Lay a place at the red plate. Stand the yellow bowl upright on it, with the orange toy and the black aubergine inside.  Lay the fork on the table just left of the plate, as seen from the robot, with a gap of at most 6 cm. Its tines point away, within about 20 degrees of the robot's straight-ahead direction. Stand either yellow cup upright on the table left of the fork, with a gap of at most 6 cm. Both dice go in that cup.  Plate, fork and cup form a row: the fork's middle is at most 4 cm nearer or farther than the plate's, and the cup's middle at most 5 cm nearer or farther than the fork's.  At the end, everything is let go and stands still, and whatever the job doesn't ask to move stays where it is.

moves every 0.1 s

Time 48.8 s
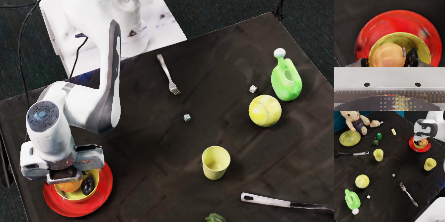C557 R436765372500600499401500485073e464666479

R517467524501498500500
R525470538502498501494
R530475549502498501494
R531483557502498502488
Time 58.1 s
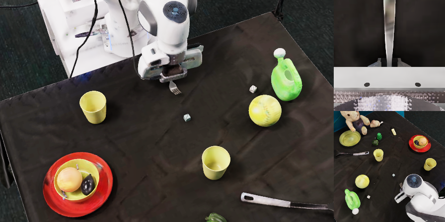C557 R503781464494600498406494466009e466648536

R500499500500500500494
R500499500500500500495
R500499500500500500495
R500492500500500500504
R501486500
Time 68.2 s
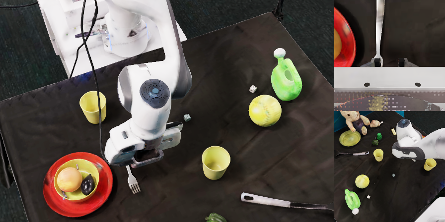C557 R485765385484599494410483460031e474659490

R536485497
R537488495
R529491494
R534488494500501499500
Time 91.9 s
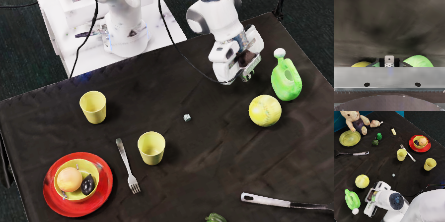C557 R564768456544582464437499422015e486652516

R496497503
R497497502
R498498502
R500499502
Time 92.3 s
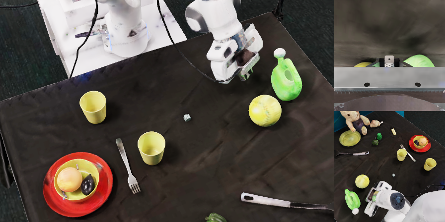C557 R563767456543583464436500423015e485651517

R501500502
R502501501
R502501501
R502501500
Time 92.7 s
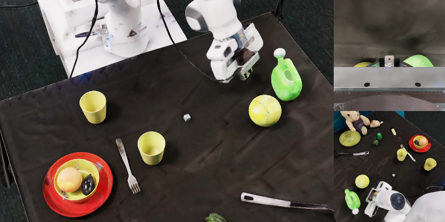C557 R563767457543583464436500423015e484651518

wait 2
R501501498
R501501498
R501501498
R493499492501501501500
R486497485503502502500
R475495476506504503500
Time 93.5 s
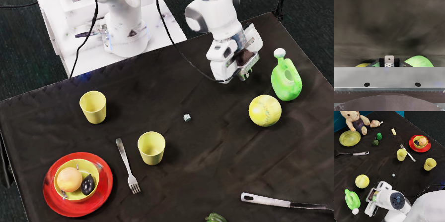C557 R562768456542584466436501423015e483651517

R466491468507506503500
R461487465507507504500
R464485469508506503500
R467485473509505503500e461496498
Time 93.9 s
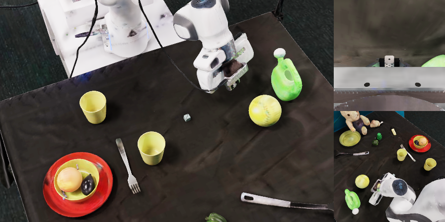C557 R550766445535588468429503429015e476650516

R468485473509504503500
R467485471508505503500
R466485468507504504500
R465485466506504505500
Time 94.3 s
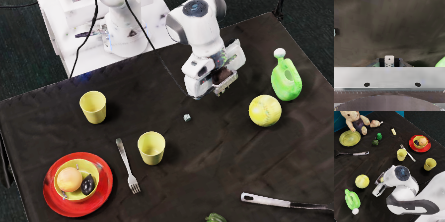C557 R541763438531592476424508435015e468649516

R463485463505504505500
R461485461505504506500
R460485461504504506500
R459485461504505506500
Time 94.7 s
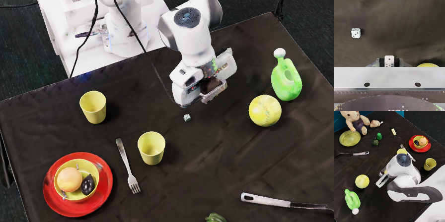C557 R532761430526595482420510441015e464649516

R459485461504505507500
R458485460504505507500
R458485460504505508500
R457486458504505508500
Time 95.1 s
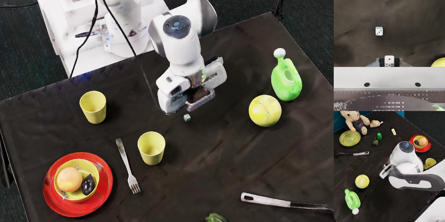C557 R522757422521597487416512447015e463650515

R457488458504505509500
R456490456503506510500
R456492455503506511500
R456495453503506512500
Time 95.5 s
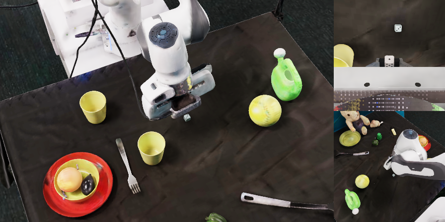C557 R511753414517598493412512453015e462650514

R456496452504506512500
R457497451504507513500
R457497451504507513500
R458502451503507513500
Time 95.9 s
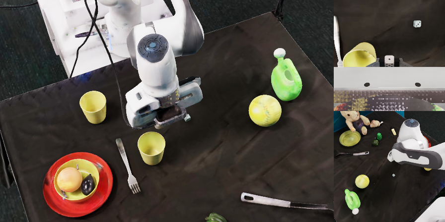C557 R501750405510599498409509460015e468651510

R458507452503507512500
R466520460502505511500
R473530468501503510500
R481528476500502509500
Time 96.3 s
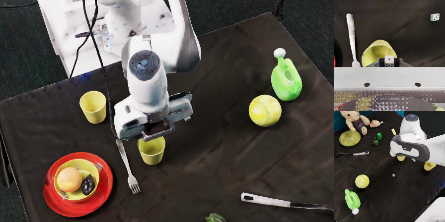C557 R494754398506600501407506465015e477653505

R486528481500501507500
R489525482498500506500
R490522482497500505500
R489520482497500505500
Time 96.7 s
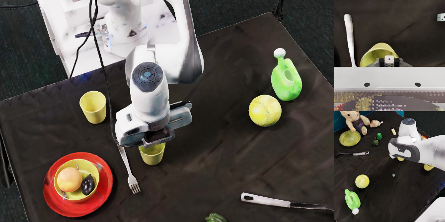C557 R494760397504600503406505465015e482655501

R488519483497500504500e512510484
R486521484497500505500e512510483
R484523485497500506500
R484523486497500506500
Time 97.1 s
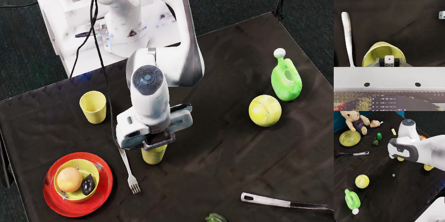C557 R494763396504600503406505466015e483656500

R486521487497499505500
R489518488497499504500
R489515488497499504500
R488512488497500503500
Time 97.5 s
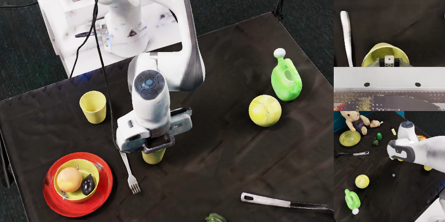C557 R494766396503600503406504465015e485657498

R488510489497500503500
R488508489497500503514
R488508489497500503507
R488508489497499503500
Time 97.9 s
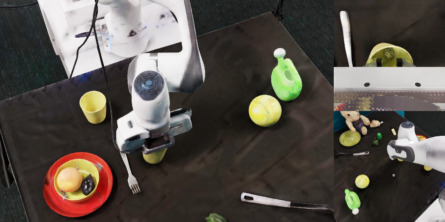C557 R493766396503600502406504466023e485657498

R488508489497499503500
R490507490498500503500
R493506493499500503500
R498503495
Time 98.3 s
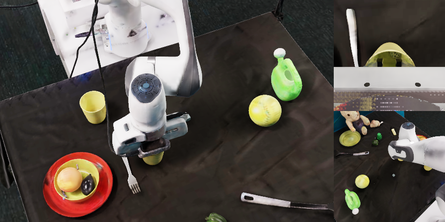C557 R490769394501600501406501465022e486658496

R501499496
R502497497
R501496498
R500497500
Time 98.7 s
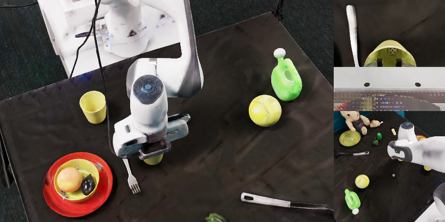C557 R491769393500600500406500465022e487659496

R499498501
R499499502
R499499502
R499499502
R499499502
R499499502
R499499502
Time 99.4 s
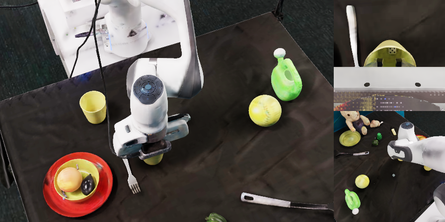C557 R491769393500600500406500465022e487659496

hold
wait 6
R501488501
R501477501
R505460505
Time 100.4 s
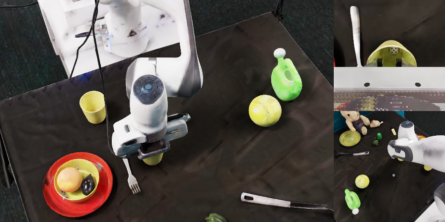C557 R490766393498600501407498465022e486658497

R510447511499499498500
R519454523499498497519
R527466534499497496519
R531484542500496496511
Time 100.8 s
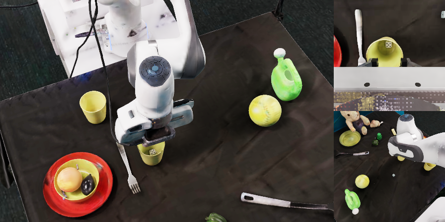C557 R494753396497600500407497463040e479654503

R533499547500495497500
R533508548500495497500
R533512547500495497500
R534513545498495496500
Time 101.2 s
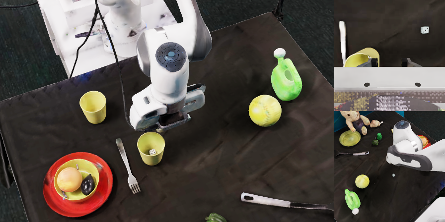C557 R502755407496600502409498458040e473651509

R532513542498495496500
R524509532498496496500
R521507529498497496500
R518506524497498496500
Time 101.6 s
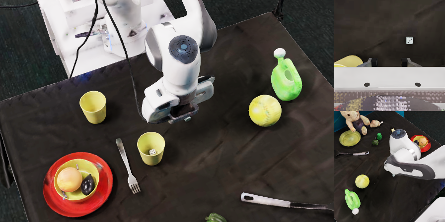C557 R508759416497600503411498454040e471651511

R518506523497498496500
R517505522497498496500
R514503518498498496500
R512502516498499496500
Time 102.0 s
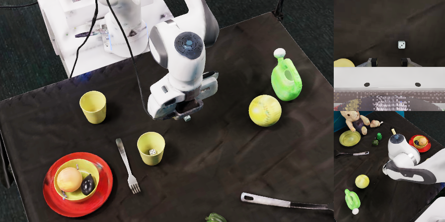C557 R512760420497600502412498452040e470650512

R511501515498499497500
R511502514497499497500
R512502515497499497500
R512502515498499496500
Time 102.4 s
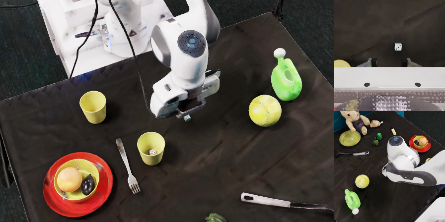C557 R513761422496600502413498451040e470650512

R511502515498499496500
R509501513498500496500
R508499510498500496500
R507499509498500496500
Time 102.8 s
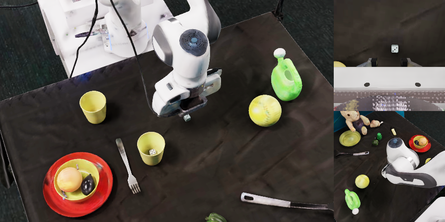C557 R514762423497600502413498451040e470650513

R506498508498500496500
R506498508498500496500
R506498508498500496500
R505498508498500497500
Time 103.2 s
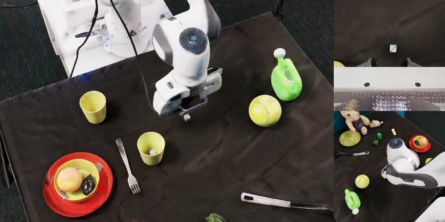C557 R515762424498600501413499451040e469650513

R503499506
R501499503
hold
R499500498
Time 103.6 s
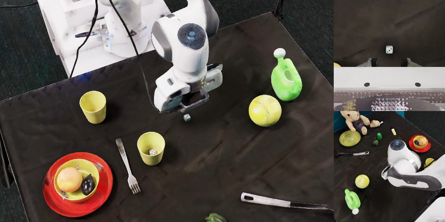C557 R516761426501600500413501451041e466650514

R499501497
R499501497
R499501497
R499501497
R499501497
R499501497
R499501497
R499509497
R499517497
R499527498
R499536498
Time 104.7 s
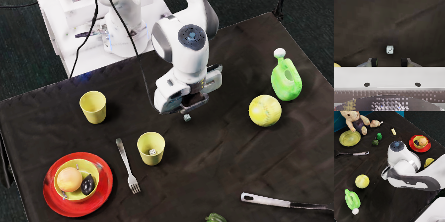C557 R516764426500600499413499451041e468650513

R500541499
R500541498
R501537498
R501532498
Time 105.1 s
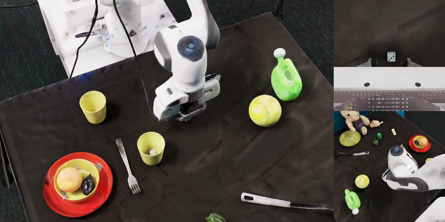C557 R515774426499600499412499452041e476651510

R503524499
R504518500
R504513500
R504510500
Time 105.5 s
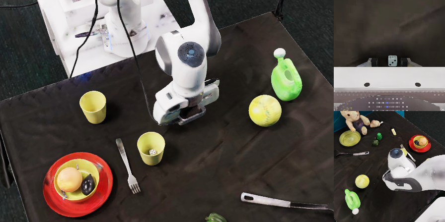C557 R515778425498600499412498452041e480653508

R504509500
R504508500
R504507500
R504507500
